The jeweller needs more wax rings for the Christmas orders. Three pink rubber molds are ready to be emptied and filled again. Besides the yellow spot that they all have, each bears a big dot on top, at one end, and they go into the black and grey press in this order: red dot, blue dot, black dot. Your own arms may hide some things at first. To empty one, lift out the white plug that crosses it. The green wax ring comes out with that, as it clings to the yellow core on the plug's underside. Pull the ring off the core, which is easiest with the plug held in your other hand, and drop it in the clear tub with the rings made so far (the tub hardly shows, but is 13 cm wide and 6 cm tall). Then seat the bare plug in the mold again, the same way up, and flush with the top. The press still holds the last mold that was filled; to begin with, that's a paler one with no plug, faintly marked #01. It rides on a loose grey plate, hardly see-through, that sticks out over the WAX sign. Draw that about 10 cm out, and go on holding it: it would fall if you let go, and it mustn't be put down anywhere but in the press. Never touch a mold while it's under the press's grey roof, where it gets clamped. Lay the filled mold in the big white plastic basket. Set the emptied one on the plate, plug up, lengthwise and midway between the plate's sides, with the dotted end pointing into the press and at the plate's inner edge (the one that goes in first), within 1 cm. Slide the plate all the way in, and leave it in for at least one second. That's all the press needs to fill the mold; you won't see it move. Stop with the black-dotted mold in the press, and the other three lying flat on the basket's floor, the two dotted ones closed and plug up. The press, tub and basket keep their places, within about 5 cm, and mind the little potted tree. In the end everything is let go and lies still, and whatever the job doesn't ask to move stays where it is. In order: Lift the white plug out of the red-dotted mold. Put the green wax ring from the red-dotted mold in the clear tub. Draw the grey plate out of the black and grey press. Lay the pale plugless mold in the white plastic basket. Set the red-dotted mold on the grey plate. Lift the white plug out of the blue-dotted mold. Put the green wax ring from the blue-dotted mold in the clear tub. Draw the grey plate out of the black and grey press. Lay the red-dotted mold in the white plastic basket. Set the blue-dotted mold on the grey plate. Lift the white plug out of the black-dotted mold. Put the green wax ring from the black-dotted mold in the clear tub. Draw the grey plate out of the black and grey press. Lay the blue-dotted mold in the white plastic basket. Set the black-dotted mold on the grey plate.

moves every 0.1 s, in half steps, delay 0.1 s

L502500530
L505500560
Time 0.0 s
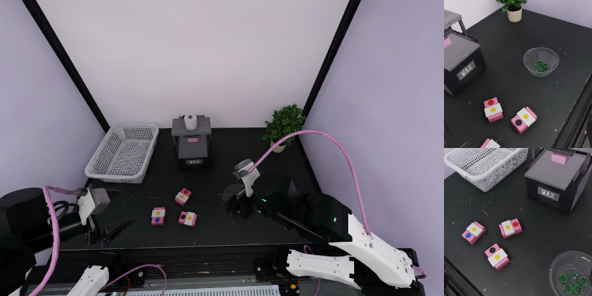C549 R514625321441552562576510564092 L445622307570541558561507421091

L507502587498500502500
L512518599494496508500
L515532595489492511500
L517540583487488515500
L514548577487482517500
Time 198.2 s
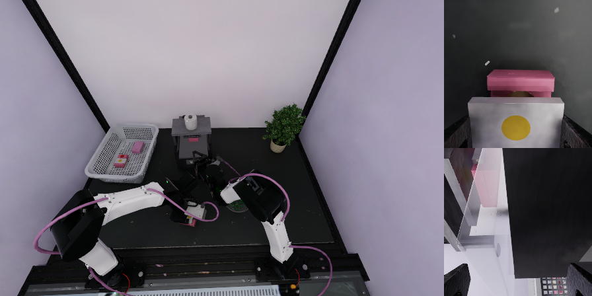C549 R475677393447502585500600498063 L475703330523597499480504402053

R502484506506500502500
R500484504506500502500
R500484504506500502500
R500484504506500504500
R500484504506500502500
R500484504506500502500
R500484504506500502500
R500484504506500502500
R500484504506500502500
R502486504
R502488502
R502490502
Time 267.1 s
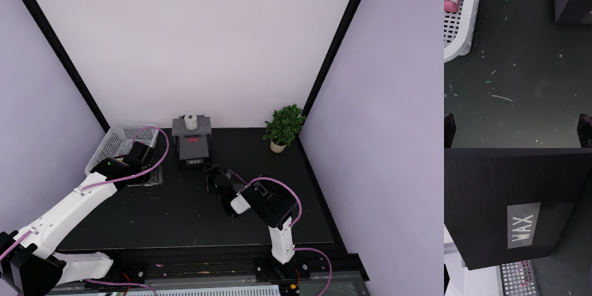C549 R488691382451521585508598480091 L437663355494585553600501510080

R492472500512498505500
R494472502512498505500
R492472500512498505500
R492470502512498505500
R492470502512498505500
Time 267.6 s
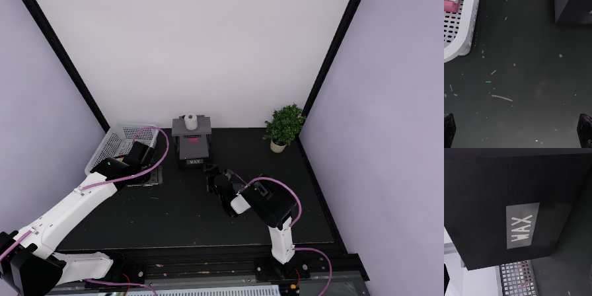C549 R488691382451521585508598480091 L437663355494585553600501510080

R492472500512498505500
R492472500512498505500
R492470500512498505500
R492470502512498505500
R492470502512498505500
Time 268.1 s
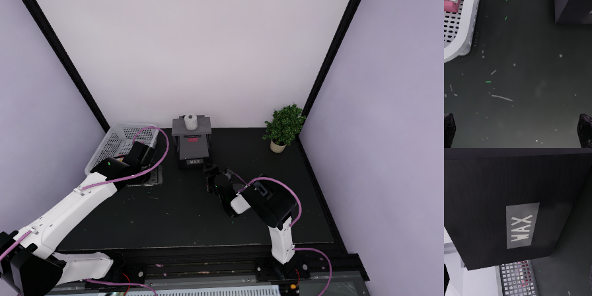C549 R488691382451522585508598480091 L437663355494585553600501510080

R494472500512498505500
R492472500512498505500
R492470502512498505500
R492470502512498505500
R492470500512498505500
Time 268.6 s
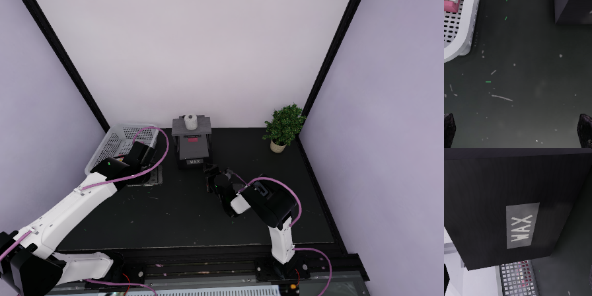C549 R488691382451522585508598480091 L437663355494585553600501510080

R494472500512498505500
R494472502512498505500
R492472500512498505500
R492472500512498505500
R499444490508500502500
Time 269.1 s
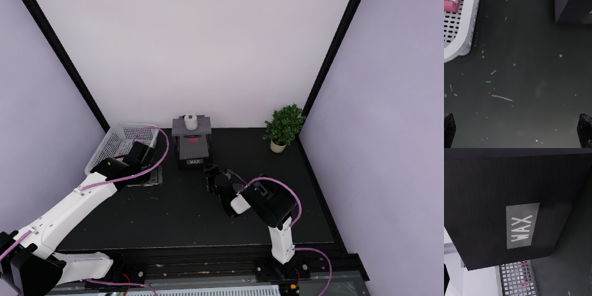C549 R488691382451522585508598480091 L437663355494585553600501510080

R503416480506500502500
R508390472504502500500
R531382478500504500500 L525510513
R555406487490506495500 L551520525
R572442494481508489500 L574530538
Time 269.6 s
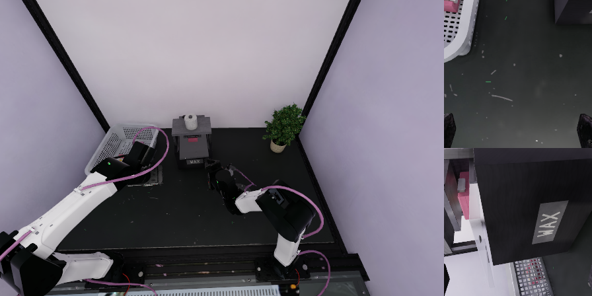C549 R494676380455525586508597476091 L440665356494586551600502508080

R558472499481506487500 L564524536
R554476501481504487500 L562518540506494496500
R550470503481500489500 L564512542510492497500
R564458508478502491500 L577514548510492497500
R550448509488500495500 L566516542508492496500
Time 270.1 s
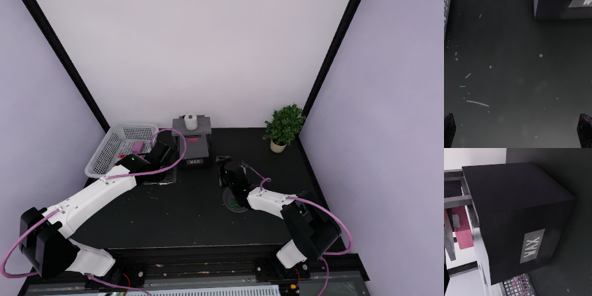C549 R508678381465544583515590459091 L452670361494586550600503506080

R548452507488498495500 L564520540506492496500
R548464505486498493500 L564518540508492496500
R562468509480500491500 L580520545508492496500
R547458511490498491500 L564518534508494496500
R548460509490496491500 L560522537506494498500
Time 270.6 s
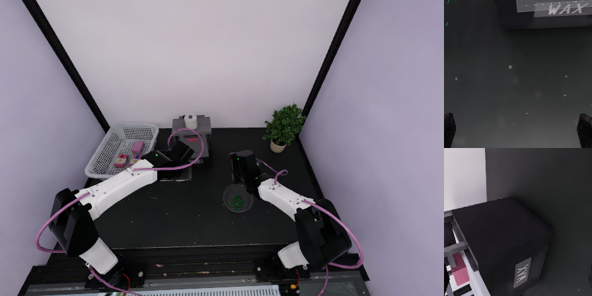C549 R523676384473558577514581443091 L465675367494586551600503507080

R550468507489494489500 L558518541506492498500
R563472514485496487500 L569518554508492498500
R547468515493494490500 L556518539506494498500
R525492511495490490500 L532516530
R508518504494488492500 L511506527504494500500
